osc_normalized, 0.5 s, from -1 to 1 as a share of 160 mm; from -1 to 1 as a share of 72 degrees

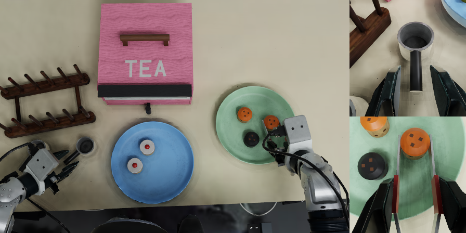R 293 -287 45, 56 16 -81, 25 -97 -2, 43. L 236 195 28, 56 -57 -60, -71 -70 0, 30. Camera 93 -53 930, 27 1 -96, 4 -100 0

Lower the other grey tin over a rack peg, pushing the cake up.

[-0.085, 0.279, 0.231, 0.009, 0.015, 0.151, 0.12, -0.076, 0.080, 0.135, -0.022, -0.017, -0.007, 0.31]
